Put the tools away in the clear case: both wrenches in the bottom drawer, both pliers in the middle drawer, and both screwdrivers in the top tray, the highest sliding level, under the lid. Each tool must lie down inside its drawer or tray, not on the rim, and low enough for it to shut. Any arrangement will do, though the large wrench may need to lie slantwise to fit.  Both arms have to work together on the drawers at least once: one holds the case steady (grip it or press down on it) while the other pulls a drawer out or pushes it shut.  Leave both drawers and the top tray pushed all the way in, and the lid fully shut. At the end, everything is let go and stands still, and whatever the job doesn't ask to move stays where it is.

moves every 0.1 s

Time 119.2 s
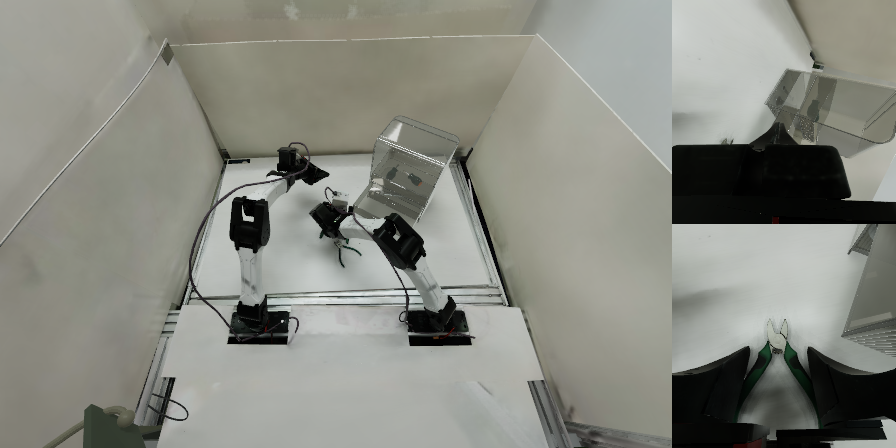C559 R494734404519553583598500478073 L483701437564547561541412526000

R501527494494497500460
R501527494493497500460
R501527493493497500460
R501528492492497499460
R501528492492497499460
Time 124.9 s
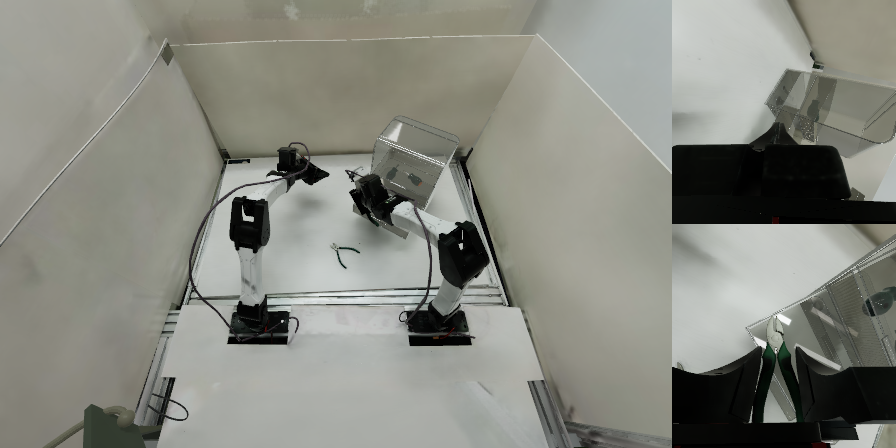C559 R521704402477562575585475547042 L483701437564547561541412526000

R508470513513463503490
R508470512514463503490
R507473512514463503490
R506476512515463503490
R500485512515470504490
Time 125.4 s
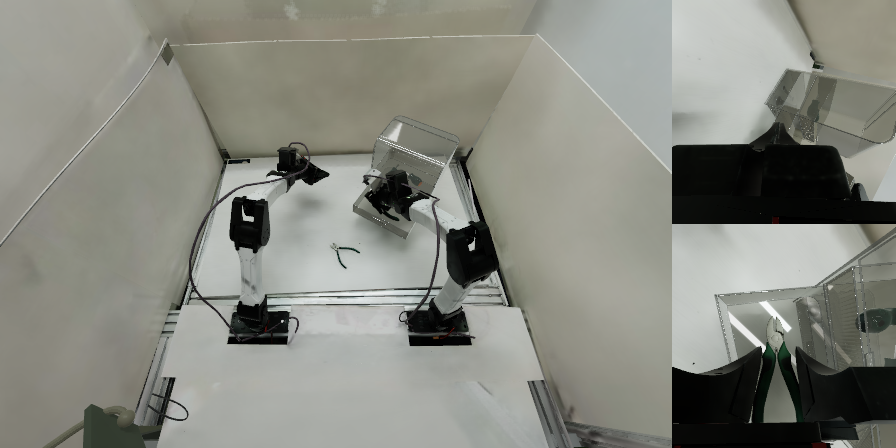C559 R532708405457563564566474571042 L483701437564547561541412526000

R494495514514476504490
R488504514513482505490
R487510517512486505490
R488511518511489506490
R492506520511492506490
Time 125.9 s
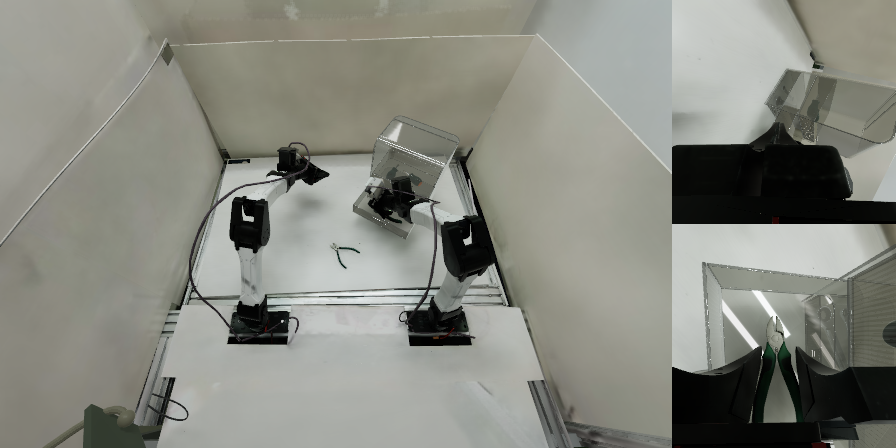C559 R533718406449562560556472578042 L483701437564547561541412526000

R493500522512493506490
R494506517509494505490
R494507511507494504490
R495507505504494502490
R497508500501495501514
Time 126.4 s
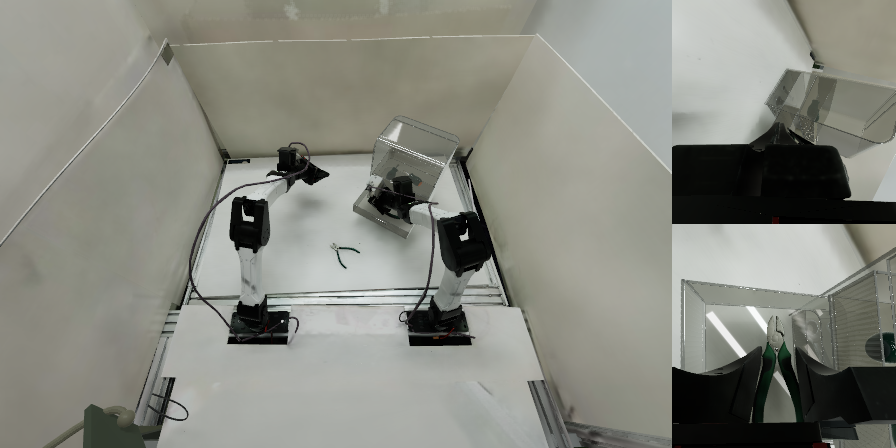C559 R532717412446554565557467575042 L483701437564547561541412526000

R497508498500495501500
R497508498500495501510
R497511496498495501500
R497511495498495501511
R498511495498495501513
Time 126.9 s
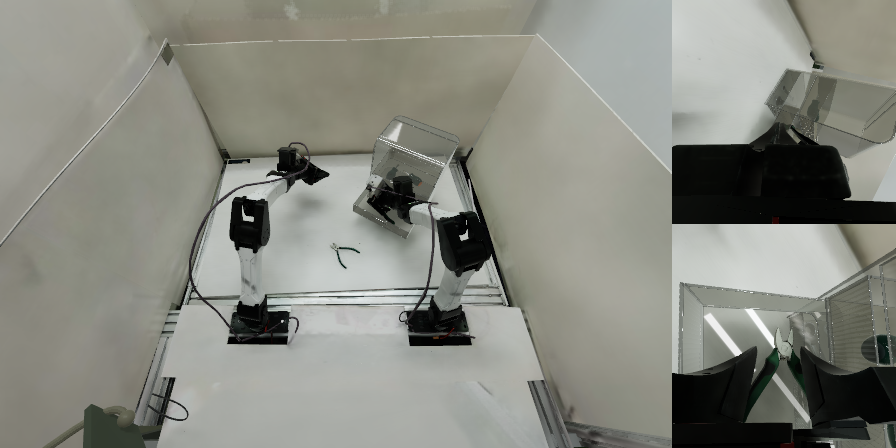C559 R532717413445552566557465575059 L483701437564547561541412526000

R498511495497495500510
R497513493497495500500
R497513493496495500500
R497513493496495500500
R497513493496495500500
R497499493497495500500
R497485493497495500500
R495466488497496501500
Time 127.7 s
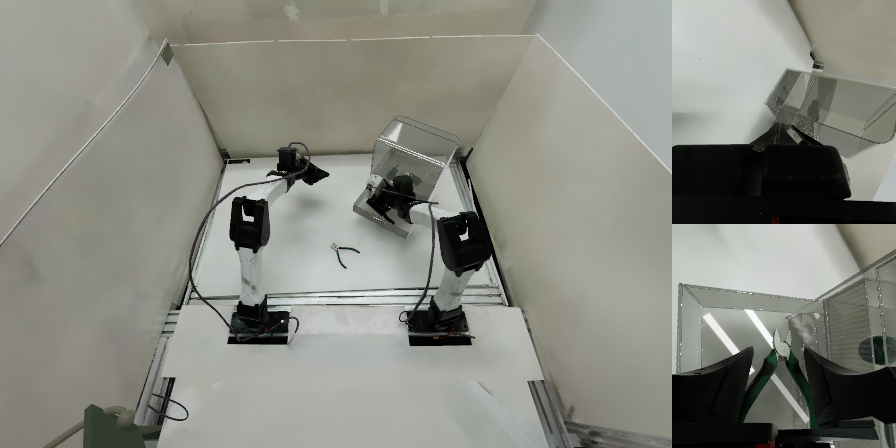C559 R532716413445553565556465575064 L483701437564547561541412526000

R492447483497497501500
R481431472497498501500
R482432481502498502500
R472427476501500503500
R471449472496502502500
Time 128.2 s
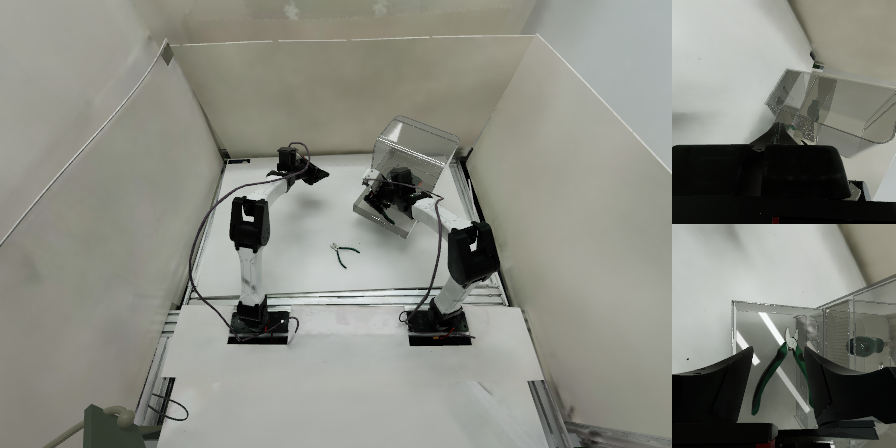C559 R527703405446559560554469578064 L483701437564547561541412526000

R468464467491504501500
R465472463489505501500
R474475471492505501500
R476477474492507502500
R475480475492507502500
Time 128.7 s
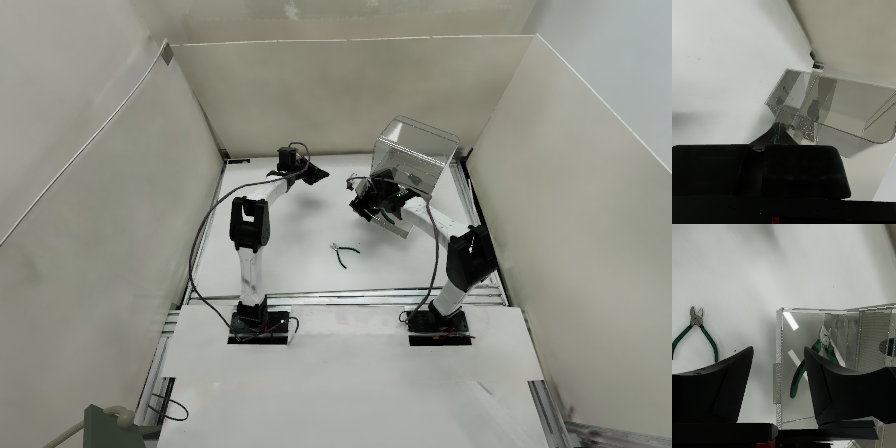C559 R517701392452571551555478581064 L483701437564547561541412526000

R469484471491507502500
R471485476493506503500
R473495478492506502495
R474504479490507502495
R470507477490507501500
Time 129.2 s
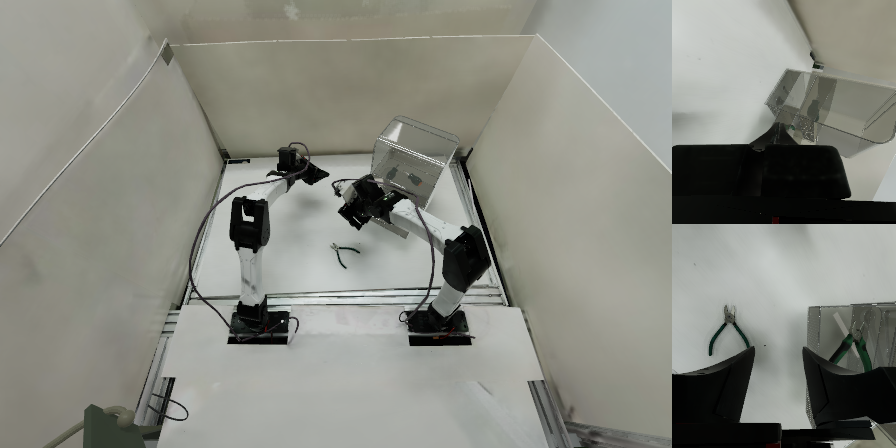C559 R508704381458579544558486580060 L483701437564547561541412526000

R471503480492506503500
R473500483494505503500
R477497488495506504500
R478495492496505505500
R478495492497504505500
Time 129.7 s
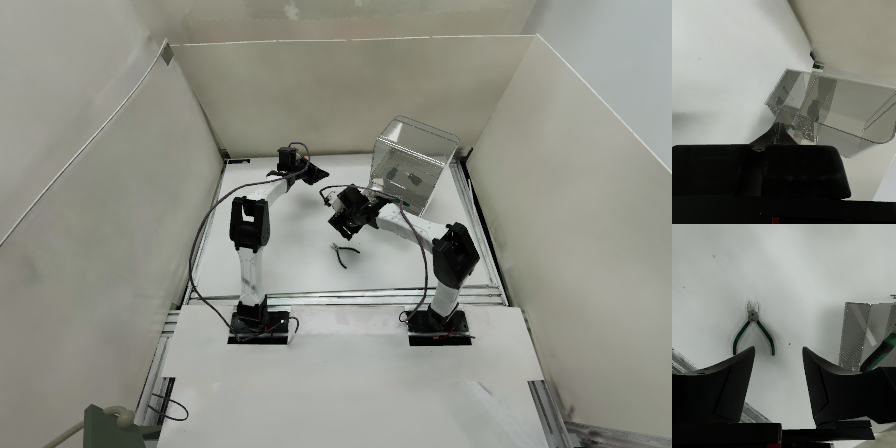C559 R501710373462585537561493579060 L483701437564547561541412526000

R480494494498503505500
R481491496499503505500
R481490498499502505500
R482489499500502505500
R483489498500502505500
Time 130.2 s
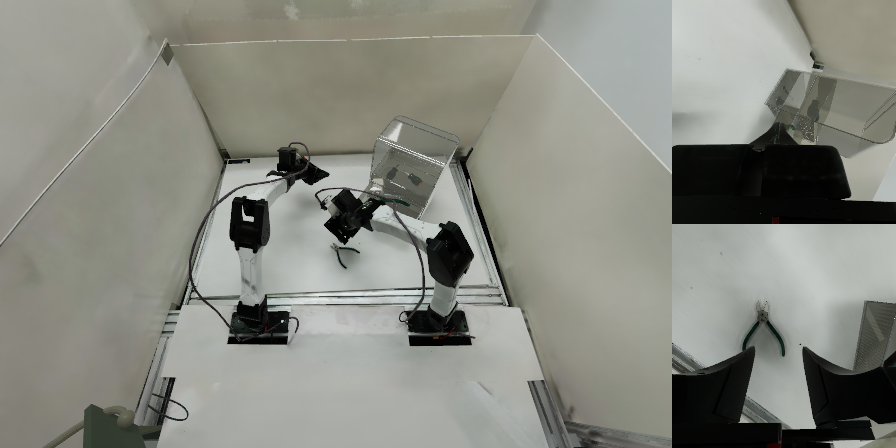C559 R498713370464587534563496578060 L483701437564547561541412526000

R483490497500502505500
R484489499500502505500
R485488501500501506500
R487486503501501506500
R488485504502501506500
